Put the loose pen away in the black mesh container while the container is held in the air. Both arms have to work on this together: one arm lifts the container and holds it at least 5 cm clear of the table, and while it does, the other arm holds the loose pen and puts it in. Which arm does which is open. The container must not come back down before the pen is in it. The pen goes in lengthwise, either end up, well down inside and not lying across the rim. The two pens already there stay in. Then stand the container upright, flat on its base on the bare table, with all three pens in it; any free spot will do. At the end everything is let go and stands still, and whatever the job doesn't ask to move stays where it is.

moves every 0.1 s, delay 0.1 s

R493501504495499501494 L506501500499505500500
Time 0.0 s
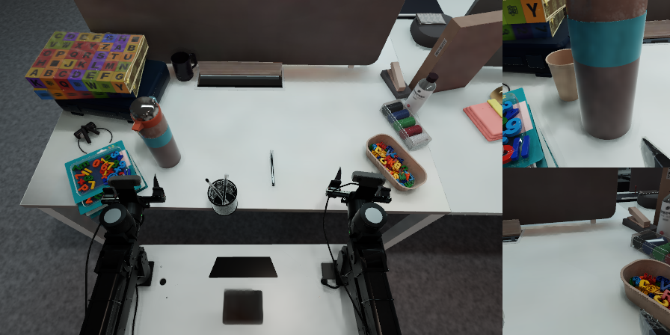C561 R574678349514509599599502486088 L416683349494516599599509505088

R486503509491499501494 L512502499499510501500
R479501513487499502490 L520503498498516501500
R477499516485500503493 L524504497497519501500
R476500517484500503490 L527505497497521501500
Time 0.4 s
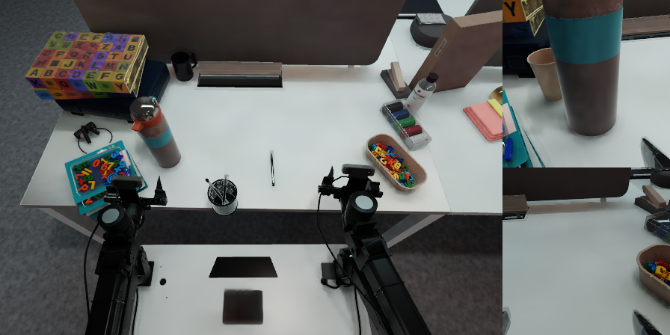C561 R567680352510525596599500489078 L420685348506518598599509493088

R476505517483500503493 L527504496498521501500
R475507516482500503490 L527502496499521501500
R474507515482500503493 L526502496500521501500
R474508515482499502491 L525502495500521500500
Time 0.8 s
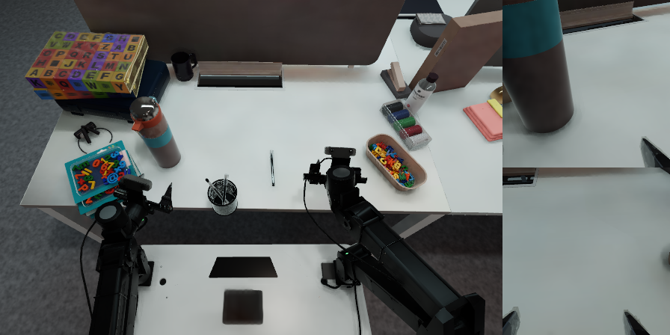C561 R557682359508548587600500492066 L430688347531522593594508467088

R475510515481499502493 L525502494500522500500
R474511514481499502490 L525504493500522500500
R473512513481498503493 L525503493501521500500
R474513512481498502491 L524503493502521500500
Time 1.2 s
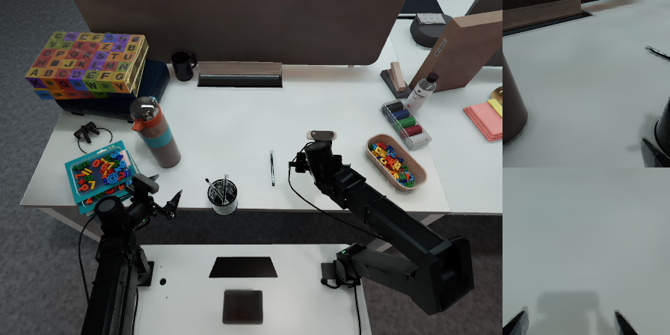C561 R547686366505568573600499493054 L439690345554525581582505443088

R474514512480498502493 L523504493501521500500
R474515511480498502490 L523503492502521499500
R474516510480498501493 L522502492502521499500
R475517509480498501494 L522502492503521499500
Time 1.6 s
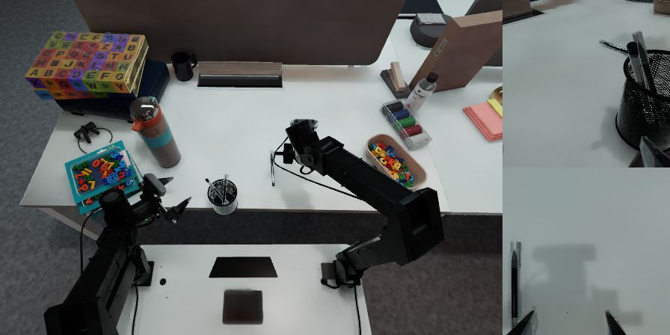C561 R536691372502584554600500496042 L447693342573525564566501425088

R476518509480498501500 L521503491502521498500
R478519508480499501500 L520504491502521498500
R479520507479498500500 L519505491502521497500
R482520505480498500500 L517505491502519497500
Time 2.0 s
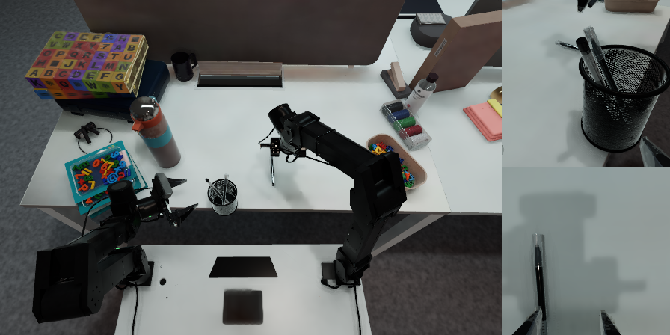C561 R526698377500595532600500499038 L455696340587524543545499411088

R486518502483499500500 L514503491503517497500
R489514500486499500500 L511502492502514497500
R494507498491499499500 L507501493500509498500
R496505498493499499500 L507502494500506498500
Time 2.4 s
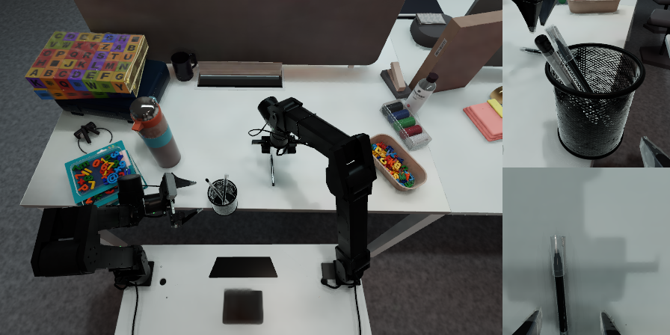C561 R520705380500599513600500500038 L459698338594522527528500404088

R496506499493499500500 L508504494500506497500
R496507498493499500500 L508503495500506497500
R497506497493500499500 L507501496500505497500
R497504498494500499500 L506501496500504497500
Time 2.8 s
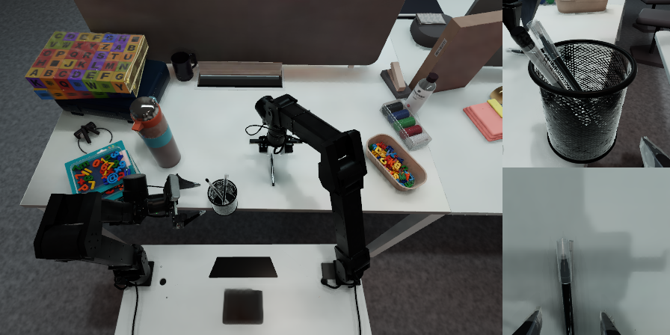C561 R519708381500600506600500500038 L462700337595521522522500402088

R497505498494499500500 L506501496500504497500
R497505498494499500500 L506501495499504498500
R498504497494499500500 L505501495499504498500
R500501496496499499500 L503500496499503498500
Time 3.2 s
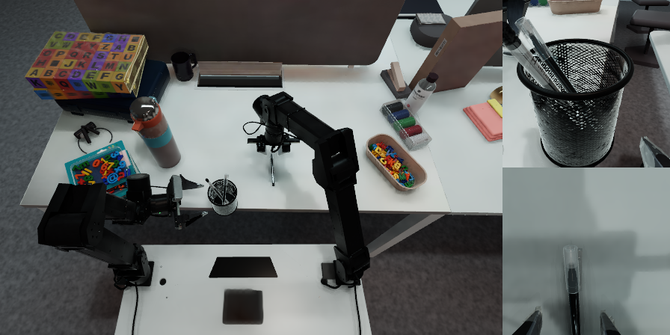C561 R517710382500600501600500501038 L464701337596520518519500402088

R501499496 L501498497
R501498496 L501497497
R501498496 L501498497
R501498496 L501498497
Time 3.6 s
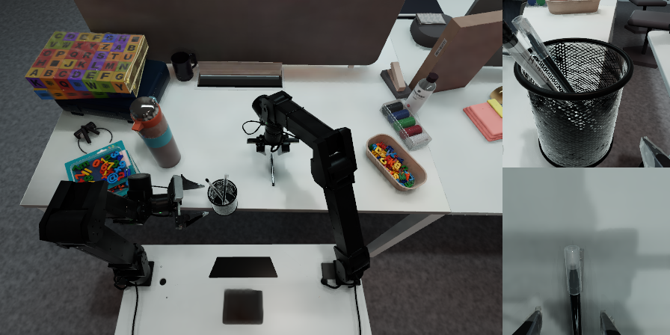C561 R517711381500600499600500501038 L464702337597519518518499402088

R501499498 L500499497
R500499499
hold
hold
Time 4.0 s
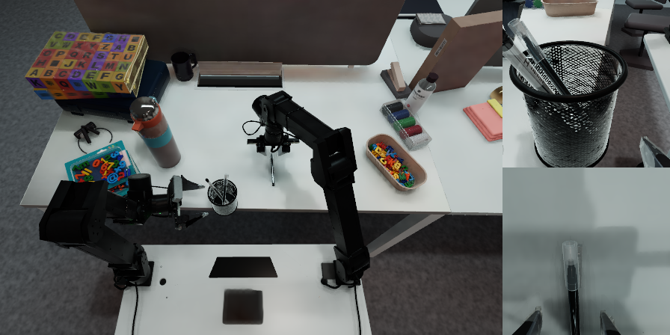C561 R517710381501600498600499501038 L464701336597518516517498401088

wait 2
R500501502
R500503505
R500505505
R501507504
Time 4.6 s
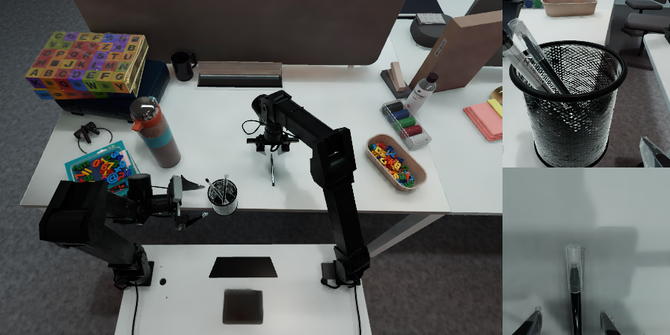C561 R517711381501600498600499502038 L464701336597518516517498401088

R501507505500499500500
R500507506
R500507506
R500508505
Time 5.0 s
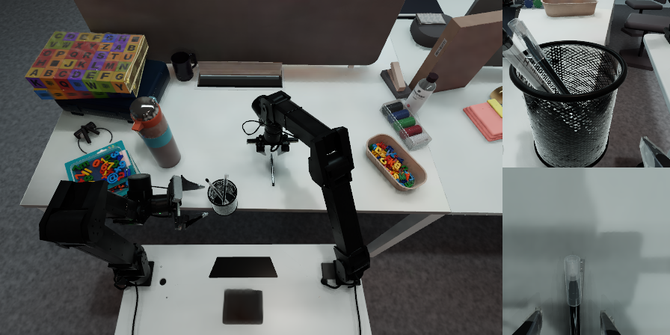C561 R517713383501600497600499503038 L464701336597518516517498401088

R500509504
R500509504500499500500
R501509503
R501509502
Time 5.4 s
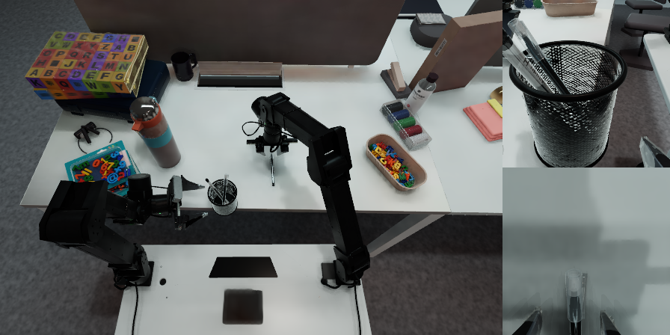C561 R516715384501600497600499504038 L464701336597518516517498401088

R500509502
R501509501
R501509501
R501510501
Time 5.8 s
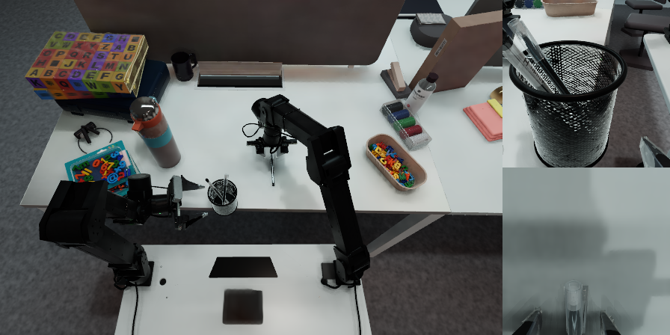C561 R516718384501600498600499504038 L464701336597518516517498401088

R501510500
R500500500
hold
hold
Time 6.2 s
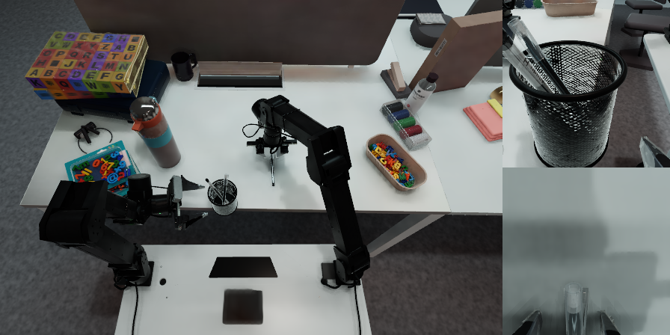C561 R516718384501600498600499504038 L464701336597518516517498401088

R500502500
R500501500500500500462
R500500500500500500462
R501500500500500500477
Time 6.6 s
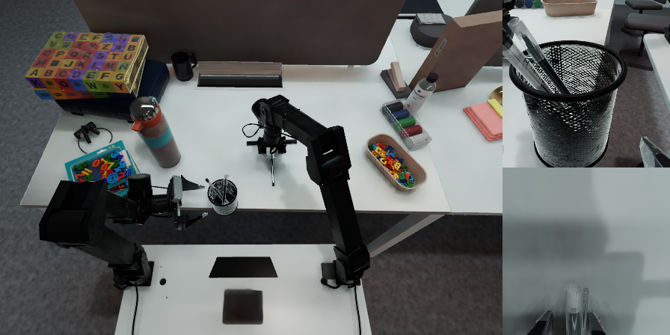C561 R516718384501600498600499504017 L464701336597518516517498401088

R500500500500500500490
R500500500500500500490
R500500500500500500490
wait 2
R500487500502499500490 L512505504
R500474500505497500490 L523510508
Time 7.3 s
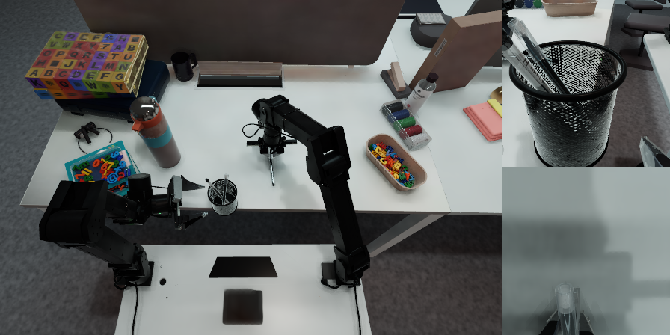C561 R517718384501600498600499504011 L465702335597518515516498401088

R499461500511494501490 L527506513502497501500
R498457500516492502490 L525499513503496500500
R497471502513493501490 L516497510502497500500
R496472503514493502490 L514498509501497500500
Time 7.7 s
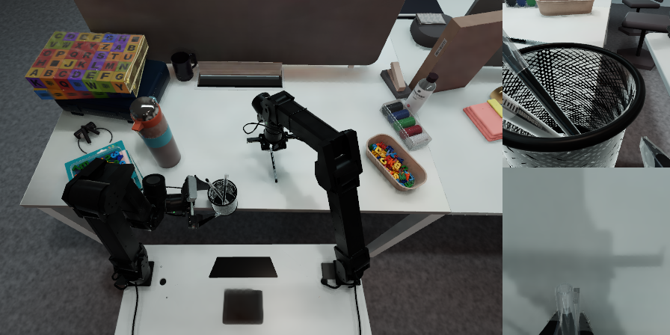C561 R516705383500599510599499511011 L474704337597518514515499401088

R497468500515492502490 L516500507
R497471502513493502490 L512499506
R495469503515493503490 L507499507501497500500
R496468500516492503490 L506500506
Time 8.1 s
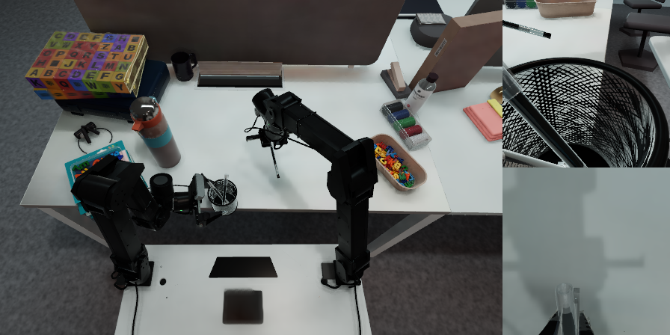C561 R515695383496597526598499520011 L479704339597518515515499401088

R495470501513493503490 L505499505
R493468502514493504490 L502499504501498500474
R494468498515492505490 L501499504500498500474
R493471499513494504490 L500500504500498500482
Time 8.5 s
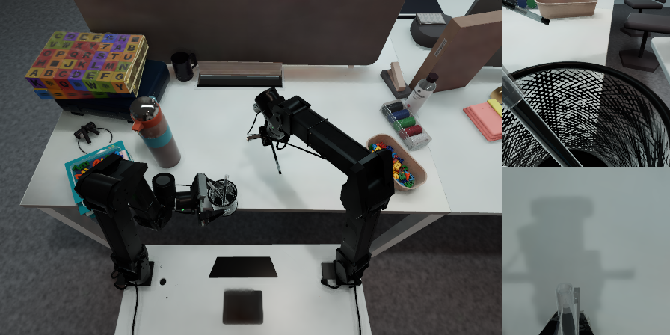C561 R514685381489591540596499529011 L480704339597518515516499401080

R491469501515493505490 L500500504500498500482
R491468497516492505490 L500500503501498500482
R492470499513493505490 L500500503
R490466499514493507490 L501488503
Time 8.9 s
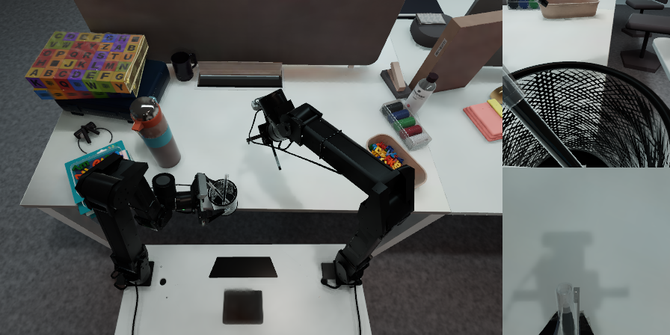C561 R512674380480582553593499537011 L480704339597518516517499401080

R489465494516491507490 L501476503
R484456491519489510490 L505466507
R481454491520489511490 L508463510
R480456490519489511490 L512467518497500501490
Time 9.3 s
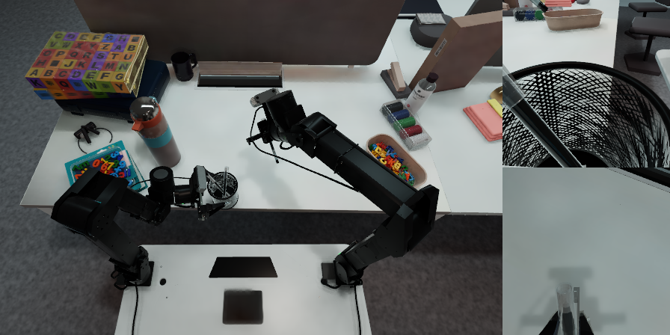C561 R508661376467569564589499547011 L482694342597517517518501402080

R479457488519489511490 L516473524497500501490
R479460488518490512490 L519482529
R479463488516490512490 L520487530
R483471491513492509490 L515493523
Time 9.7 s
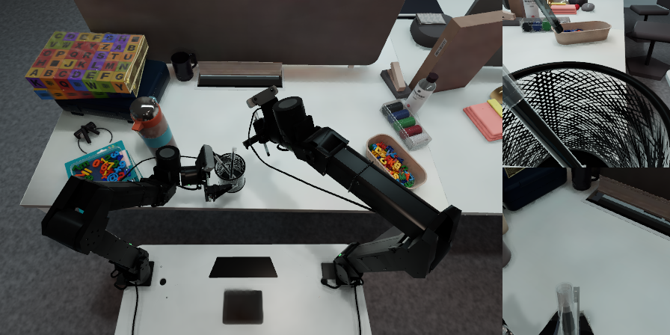C561 R502648371451550572582499557011 L488684352597518517518499402080

R481473489513492510490 L507496511
R479475488512493510490 L502498503
R479474488512493510490 L501497501
R481481492510495509490 L501497501
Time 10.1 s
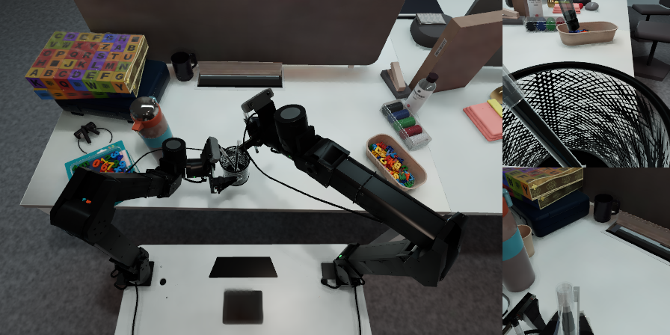C561 R495641366440535572577499564011 L490684356597519517518498402080

R484487494507496507490 L501497500
R486491495506497505490 L501497500
R488492497505498505490 L501497500
R489493498504499504490 L501497500
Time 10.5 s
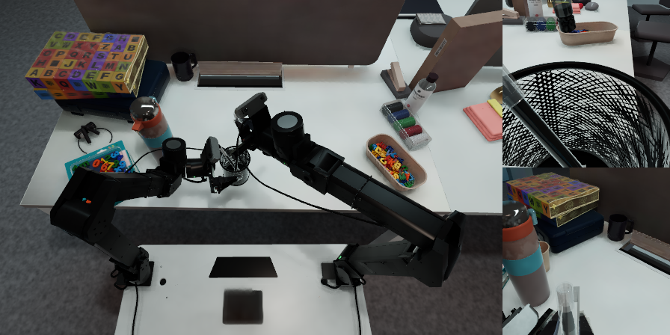C561 R489639363434526571573499568011 L490683357597519517518498402080

R491492499504499504490 L501498500
R492493498504499504490
R492493498504499504490
R492493498503499504490
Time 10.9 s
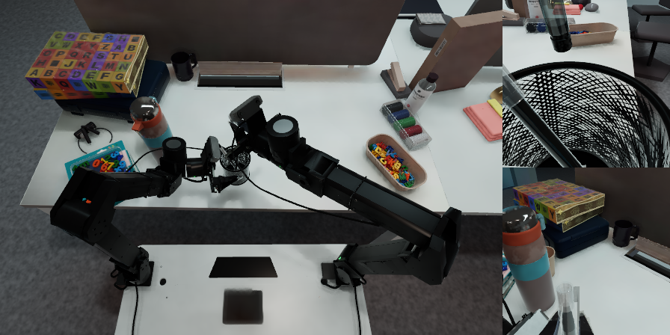C561 R486639362433523570572499569011 L491683357597519517518499402080

R495493500503499503490
R497494501502500502490
R498494501
R499494501502500502490
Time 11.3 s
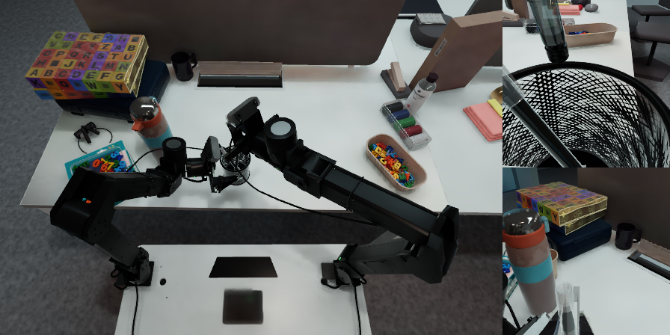C561 R485639361432522570572499570011 L491683357597518517518499402080

R499493501502500502490
R499493501502500503490
R499494500
R500496500
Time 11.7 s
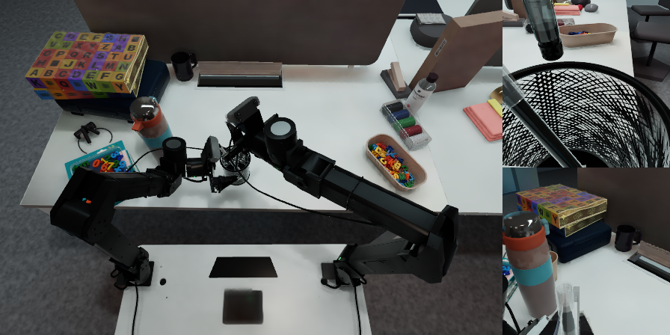C561 R485637362432520570572499570011 L491683357597518517518499402080

hold
hold
hold
R504513496
R507526492
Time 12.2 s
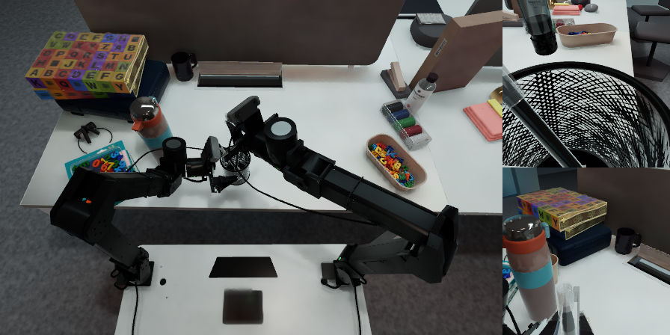C561 R485638361432519571572499570011 L491683357597518517518499402080

R506534492
R504530495
R503524497
R502517498
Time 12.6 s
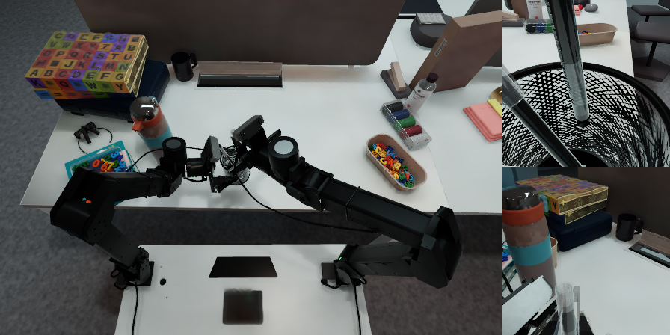C561 R487651358432521570572499570011 L491683357597518517518499402080

R501513498
R501512499
R501512499
R501510499
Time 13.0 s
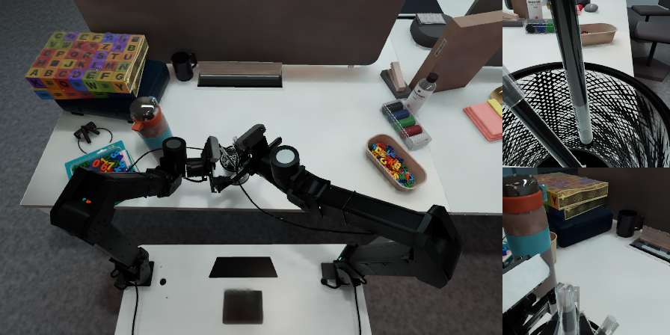C561 R488656358432519570572499570011 L491683357597518517518499402080

R501508499
R500509500
R500508500
R500507500
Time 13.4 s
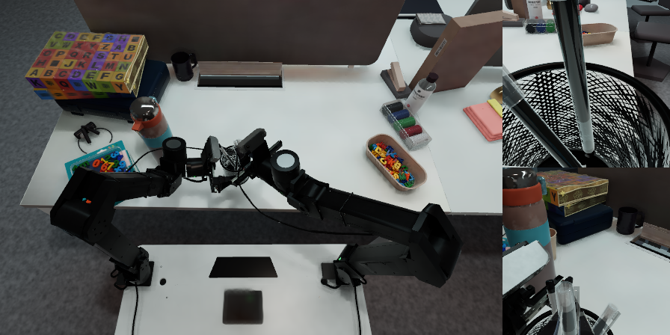C561 R489660357432519570572499570011 L491683357597518517518499402080

R500506500
R500505500500500499518
R500503500500500499518
R500502500500500500513
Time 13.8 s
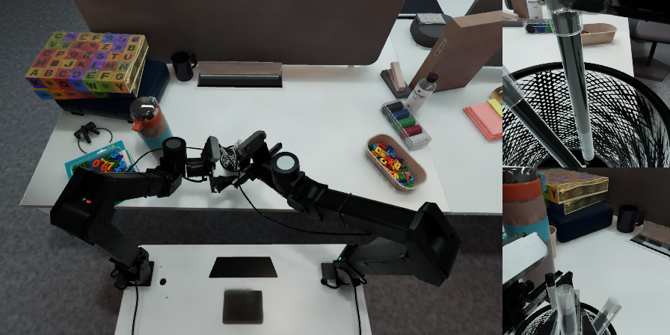C561 R489661357432519570572499570020 L491683357597518517518499402080

hold
hold
hold
hold
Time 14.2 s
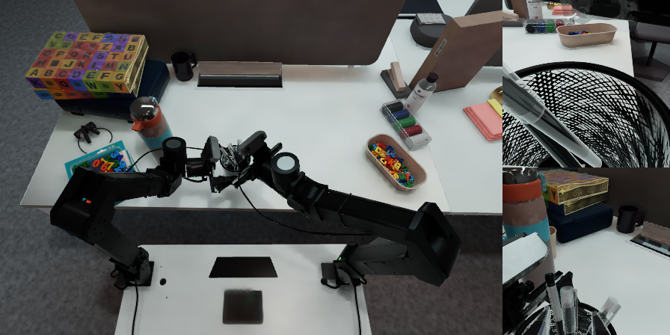C561 R489661357432519570572499570027 L491683357597518517518499402080

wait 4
R506497494 L500511500
R512495488 L500521500
R518493481 L499532499
R521495477 L499534500
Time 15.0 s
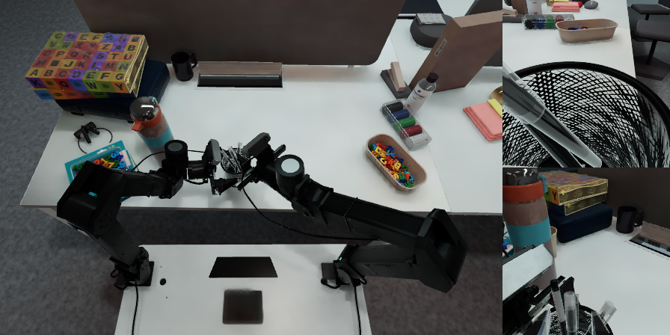C561 R492660354431518570572499570027 L491688357597519517517498402080

R515498484 L499523500
R513500486 L499517500
R515502484 L499517500
R515500484 L499519499
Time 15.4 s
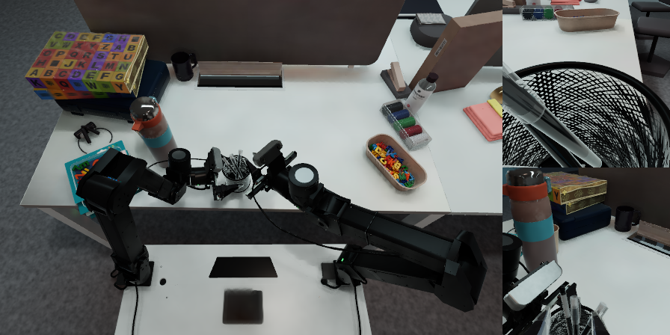C561 R498658347431518570571499570027 L491698357597518517517499402080

R509501491 L499510500
R507503492 L499505500
R508503491 L499505500
R508502492 L499506499
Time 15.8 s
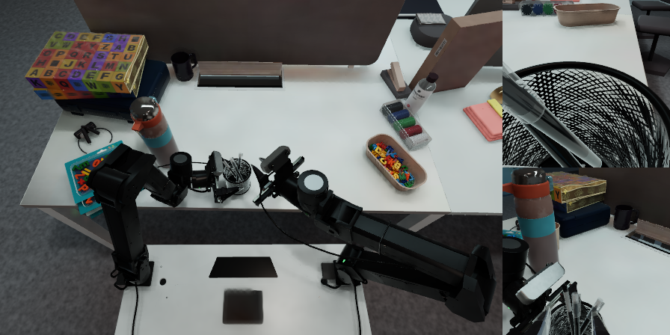C561 R502657343431518570571499570027 L491702357597518517517499402080

R507502494 L499505499
R506503494 L499504499
R506502494 L498505499
R505502494 L498505499
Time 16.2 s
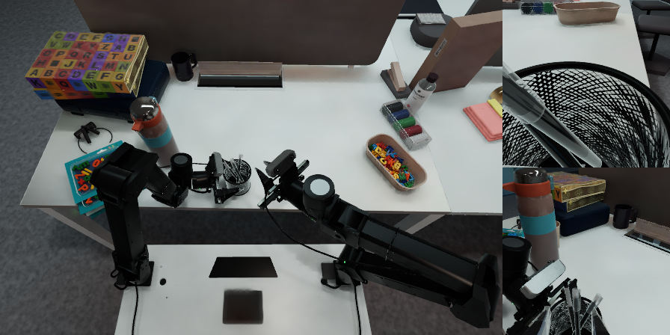C561 R505657341431518571571499570027 L491703357597518517517499402080

R504502495 L499505499
R503503497 L499502499500500501514
R502502499 L499501499500500501508
R501502499 L499501499499500501506
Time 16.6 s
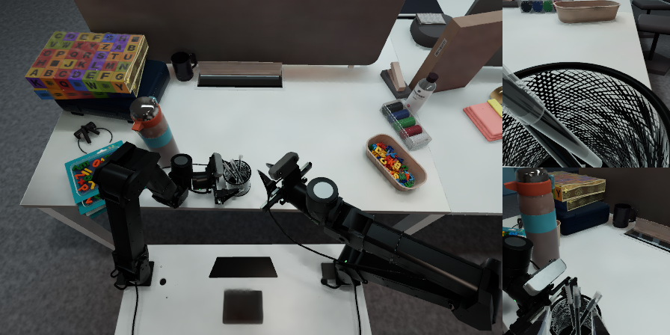C561 R506657339431518570571499570027 L491704357597518517517499402083

L498503499
L499502499
hold
hold
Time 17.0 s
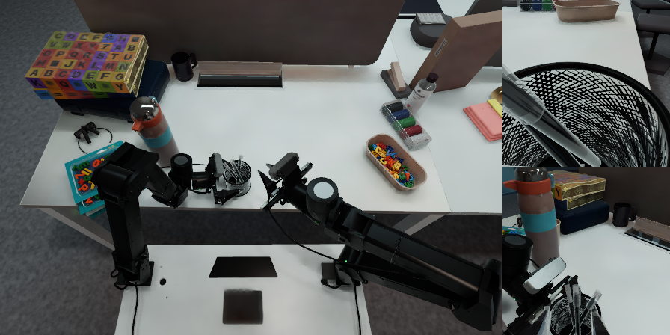C561 R506657339431518570572499570027 L491704356597519517517499401087

hold
hold
hold
L490499499
L480498497
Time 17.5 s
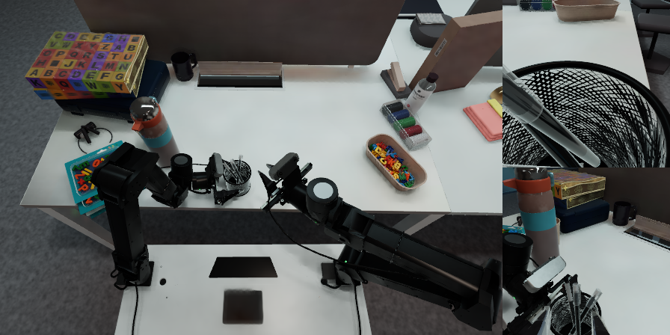C561 R506658339432519570572499570027 L490704356597519517517498402087

L470496495
L468495493
L476496494
L482494494
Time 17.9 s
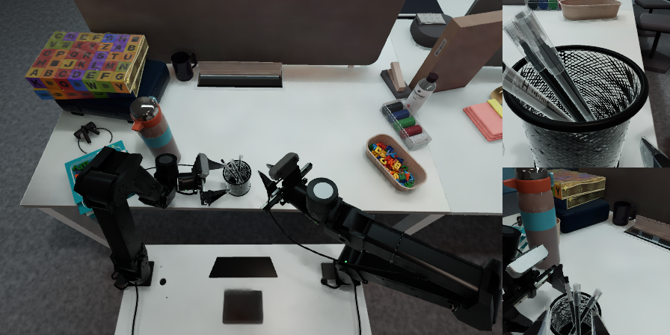C561 R506658339432519570572499570027 L479702355596519518519499402087

L483492494
L484492494
L490496495
L493488496
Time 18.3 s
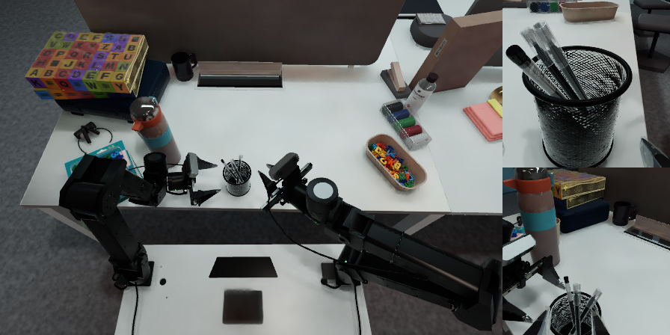C561 R506658339432519570572499570027 L473699354597519518518499402087

L492478496
L494483497
L498496497
L500501498
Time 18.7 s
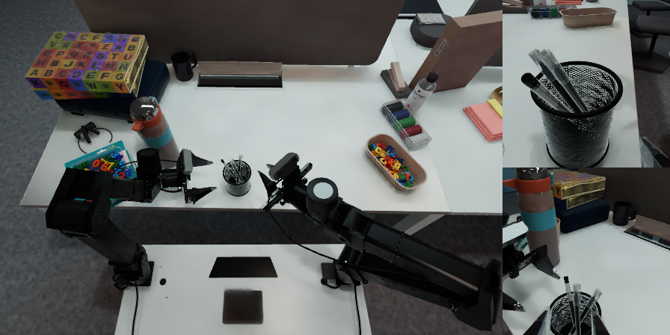C561 R506658339432519570572499570027 L471693353597519518518499402087

hold
hold
hold
hold
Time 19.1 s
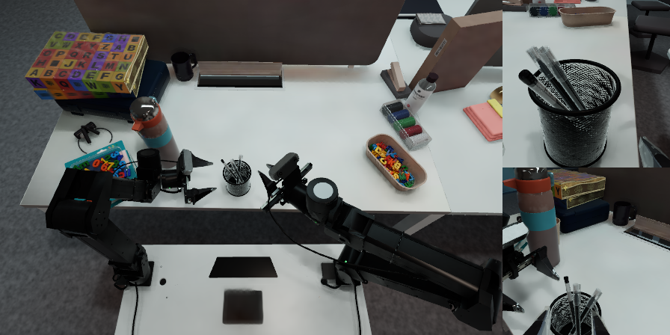C561 R506658339432519570572499570027 L471693353597519517518498402087

hold
hold
hold
hold
